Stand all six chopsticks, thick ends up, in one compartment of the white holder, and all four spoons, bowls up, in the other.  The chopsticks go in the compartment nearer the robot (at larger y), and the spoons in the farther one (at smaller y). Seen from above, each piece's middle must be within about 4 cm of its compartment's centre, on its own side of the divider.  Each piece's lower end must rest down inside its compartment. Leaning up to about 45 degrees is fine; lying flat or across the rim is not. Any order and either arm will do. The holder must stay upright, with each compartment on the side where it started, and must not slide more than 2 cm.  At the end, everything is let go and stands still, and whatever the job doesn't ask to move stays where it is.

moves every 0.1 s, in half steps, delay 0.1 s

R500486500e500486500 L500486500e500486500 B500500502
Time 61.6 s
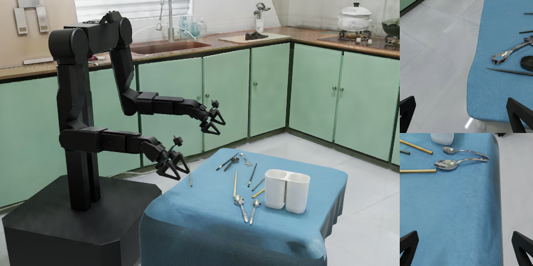C520 R489692652576556466470483406099e376666682 L530692782581556484471515406099e420666823

R498474501e497472499 L500470500e499472498
R498460501e497458499 L499456498e499458498
R498450501e498448501 L500444500e499448498
R498440501e498440501 L500436500e500440500
R498432501e498432501 L500428500e500432500
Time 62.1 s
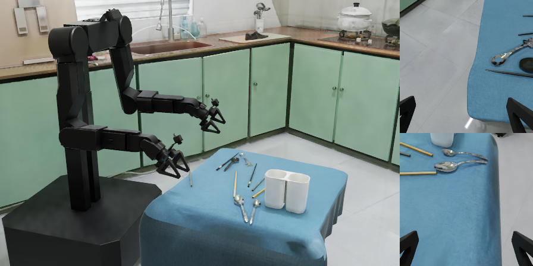C520 R489690652575556465470483406099e376664682 L530689782581556484471515406099e420664823

R498428501e498424501 L499424498e499424498
R500420500e498418501 L501418497e499418498
R499432498e498424501 L502430499e499424498
R501446497e499430503 L502446499e497430497
R500456500e499436504 L500456500e497436497
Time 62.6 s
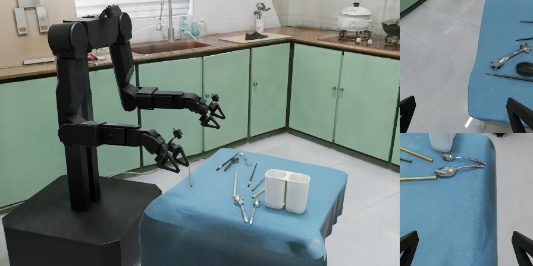C520 R489684651575556465469483406099e376660681 L530684782581556484471515406099e421661823

R498462501e499442504 L500460500e497442497
R496468501e499448503 L498464501e499448496
R496474501e499454503 L498466501e499454496
R498472501e499460503 L500464500e499460498
R499472503e501466502 L500468500e499466498
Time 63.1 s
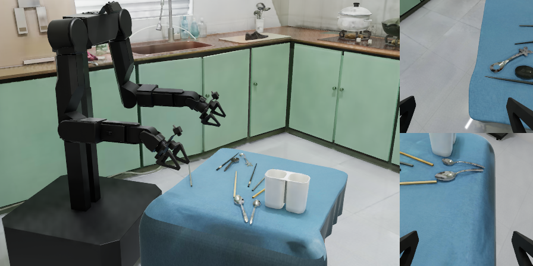C520 R489681651576555465470483406099e376656681 L530681782582555484471515406099e421657823

R499476503e499472503 L500474500e499472498
R499482503e499478503 L500480500e499478498
R500488500 L500486500
R500492500 L502492499
R501496502
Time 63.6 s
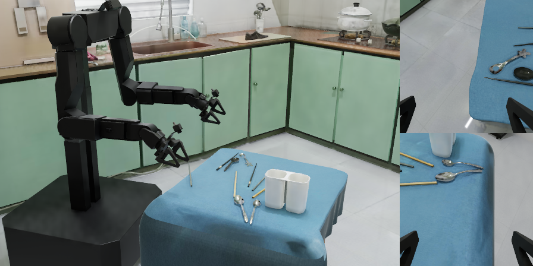C520 R489679651575556465470483406099e376653681 L530678782581556484471515406099e421654823

R501496502
hold
R494500508500496500460
R490500516501492502460
R479502532502486508460
R468506546504480511476
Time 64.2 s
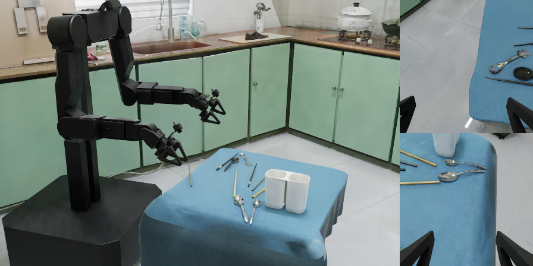C520 R488679653575558468473483405057e375653681 L530678782581556484471515406099e421654823

R461506556504474513491
R459506563504472513500
R471498543500480508500
R473502546501478510500
R469504560502470514500
